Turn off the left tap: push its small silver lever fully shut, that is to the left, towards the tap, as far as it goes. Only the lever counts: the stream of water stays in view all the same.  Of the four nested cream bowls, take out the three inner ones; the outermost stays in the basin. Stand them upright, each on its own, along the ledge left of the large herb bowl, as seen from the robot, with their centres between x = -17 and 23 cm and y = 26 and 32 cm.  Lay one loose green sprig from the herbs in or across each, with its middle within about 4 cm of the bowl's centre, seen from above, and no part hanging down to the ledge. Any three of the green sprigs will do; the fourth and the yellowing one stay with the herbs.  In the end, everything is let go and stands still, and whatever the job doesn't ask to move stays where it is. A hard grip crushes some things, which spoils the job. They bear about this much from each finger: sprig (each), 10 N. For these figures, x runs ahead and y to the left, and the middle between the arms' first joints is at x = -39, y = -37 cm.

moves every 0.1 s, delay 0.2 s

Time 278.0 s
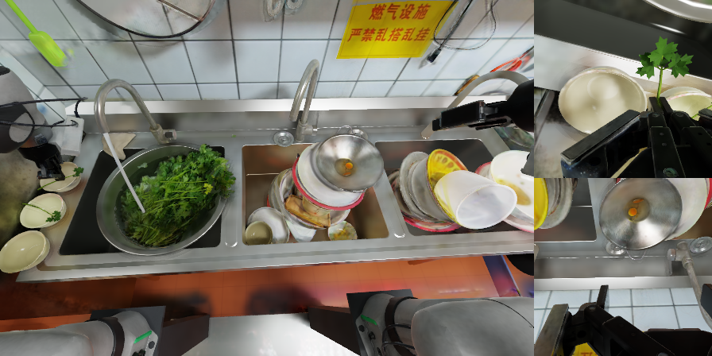C560 R597578325496586551400499494088e596540173 L341651332474595485537495407005e401519256

hold
hold
L497501503
L495501505
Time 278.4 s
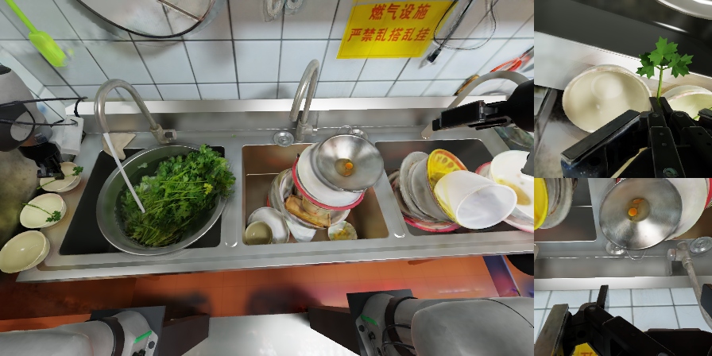C560 R597578325496586551400499494088e596540173 L340651333474595485537495407005e401519257

L493502507
L492503508
L493503508
L493503508
L494503507
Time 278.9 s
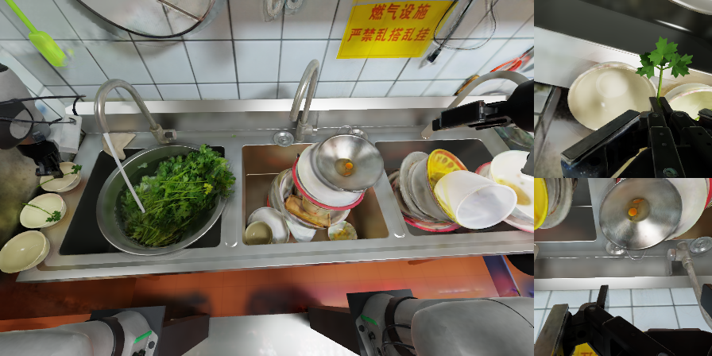C560 R597578325496586551400499494088e596540173 L338651334474595485537495407005e401520259

L496502505
L498501503
hold
hold
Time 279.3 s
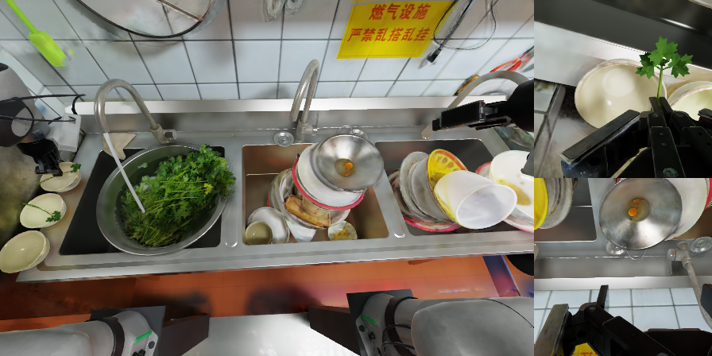C560 R597578325496586551400499494088e596540173 L337652336474595485537495407005e400521261

hold
hold
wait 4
L498501503
L495501505
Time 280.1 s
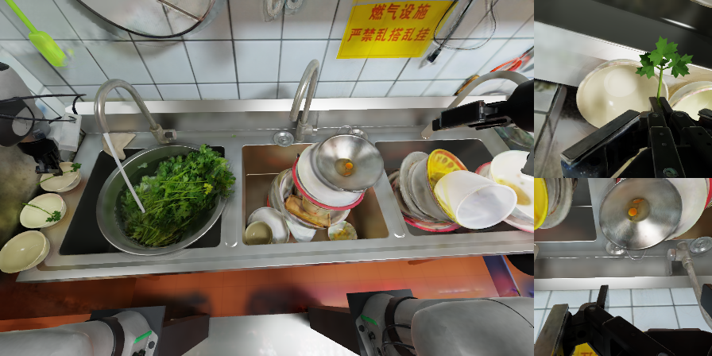C560 R597578325496586551400499494088e596540173 L337652336474595485536495407005e400521261

L493502507
L492502507
L492503508
L492503508
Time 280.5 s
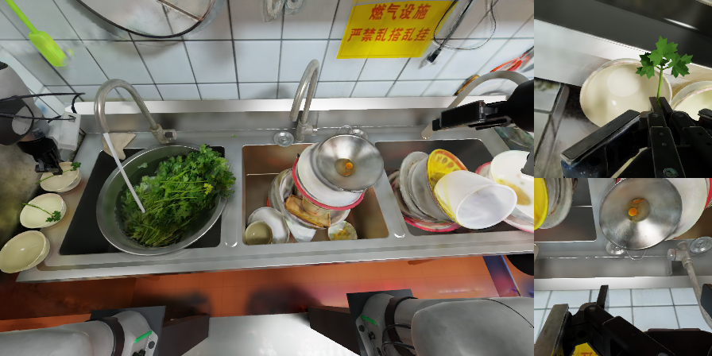C560 R597578325496586551400499494088e596540173 L336652338474595485537495407005e400522262

L493502507
L495501504
L497501502
hold
